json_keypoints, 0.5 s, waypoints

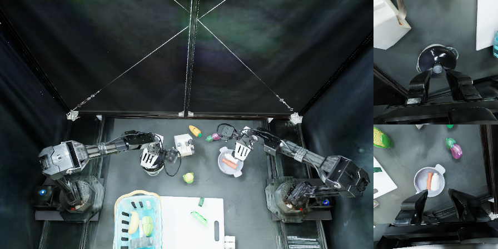R 195 -228 125, 8 18 -98, 91 -41 0, 54. L 171 155 85, 0 1 -100, -94 34 1, 26. Camera -217 43 1210, 45 -4 -89, 0 -100 4
{"right": {"points": [186.2, -249.1, 243.0, 161.8, -212.9, 125.4, 229.0, -243.1, 125.2]}, "left": {"points": [171.0, 153.7, 205.2, 148.9, 162.7, 85.3, 192.5, 147.0, 85.1]}}

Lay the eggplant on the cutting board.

{"right": {"points": [218.8, -229.1, 233.2, 186.5, -202.5, 114.8, 258.2, -220.9, 114.3]}, "left": {"points": [170.7, 154.2, 204.6, 141.7, 165.7, 84.8, 199.2, 144.9, 84.5]}}
